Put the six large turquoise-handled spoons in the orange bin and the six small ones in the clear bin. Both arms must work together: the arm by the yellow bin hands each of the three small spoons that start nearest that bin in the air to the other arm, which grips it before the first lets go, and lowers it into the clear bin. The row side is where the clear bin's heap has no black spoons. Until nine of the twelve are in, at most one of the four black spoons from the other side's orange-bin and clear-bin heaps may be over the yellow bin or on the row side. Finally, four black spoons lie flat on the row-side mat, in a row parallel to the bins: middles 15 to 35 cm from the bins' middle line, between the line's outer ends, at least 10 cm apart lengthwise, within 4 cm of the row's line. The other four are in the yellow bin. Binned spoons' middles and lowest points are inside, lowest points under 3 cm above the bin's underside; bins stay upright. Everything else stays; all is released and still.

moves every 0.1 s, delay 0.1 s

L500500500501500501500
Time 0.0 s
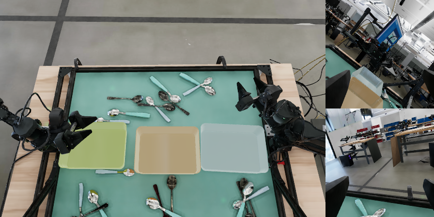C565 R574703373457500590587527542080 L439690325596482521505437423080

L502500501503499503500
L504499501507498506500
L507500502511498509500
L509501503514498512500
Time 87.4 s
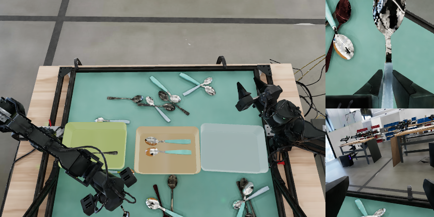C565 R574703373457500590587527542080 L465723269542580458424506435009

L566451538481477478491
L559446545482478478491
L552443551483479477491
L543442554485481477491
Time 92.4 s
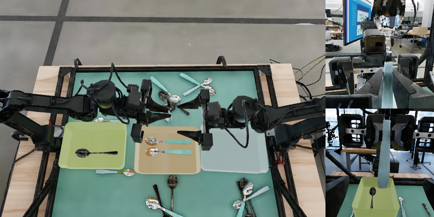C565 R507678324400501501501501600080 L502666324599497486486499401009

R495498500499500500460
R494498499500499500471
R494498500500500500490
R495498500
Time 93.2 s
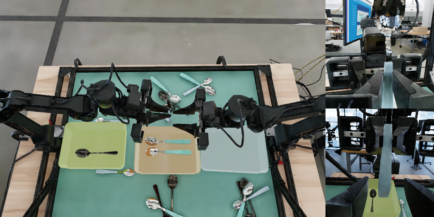C565 R504676324400501501501501600038 L502666324599497486486499401009

R495499499
R496499499
R496498500
R496498500
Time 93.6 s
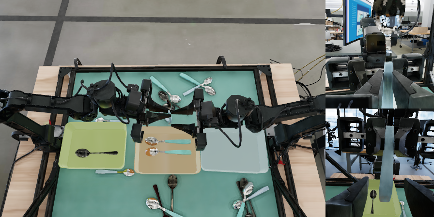C565 R502676324400501501501502600038 L502666324599497486486499401009

R496498500
R496499500
R496499500
R498499500
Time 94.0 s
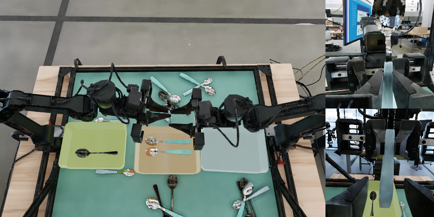C565 R500675324400501501501502600038 L502666324599497486486499401009

hold
hold
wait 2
R500500500500500500462
R500500500500500500462
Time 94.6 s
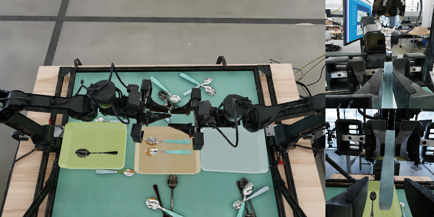C565 R500675324400501501501501600024 L502666324599497486486499401009

R500500500500500500476
R500500500500500500487
R500500500500500500487
R500500500500500500487
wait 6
L500500500501500500525
L500500500500500500525
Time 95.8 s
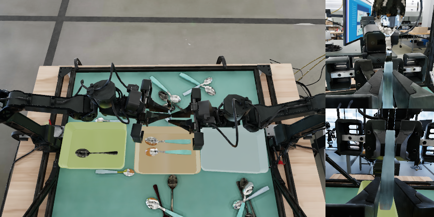C565 R500675324400501501501502600013 L502666324599497486486499401013

L500499500500500500520
hold
hold
hold
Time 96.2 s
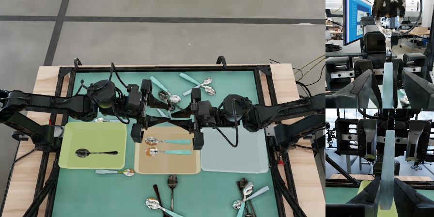C565 R500675324400501501501502600013 L502665324599497486486499401033

hold
L496496500
L491491501
L491490502
L491491502
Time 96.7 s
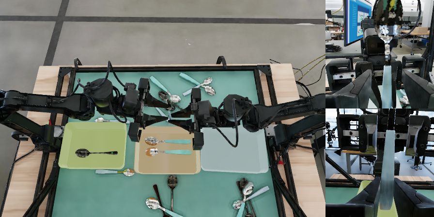C565 R500675324400501501501502600013 L500663324599497486486499401033

L490490501
L491490501
L495494500
L498498501
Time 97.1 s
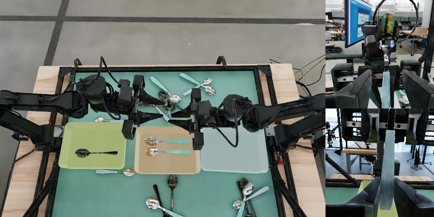C565 R500675324400501501501502600013 L497659324599497486486499401033

hold
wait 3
R500502499500500499490
R501507498500499497490
R502515495499498493490
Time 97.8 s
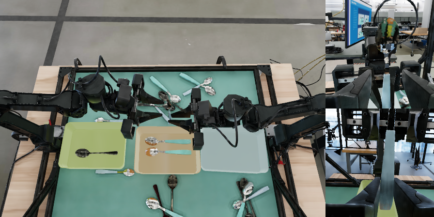C565 R500677324400503501501501600013 L497659325599497486486499401033

R503523493498498490490
R505530490497498486490
R509535488496498484490
R513541488496497481490
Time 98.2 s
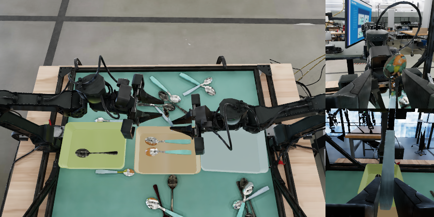C565 R503688320402521497498506600013 L497659325599497486486499401033

R518545487496497479490
R524549487497498477490
R529550486497498475490
R534550487497498474490
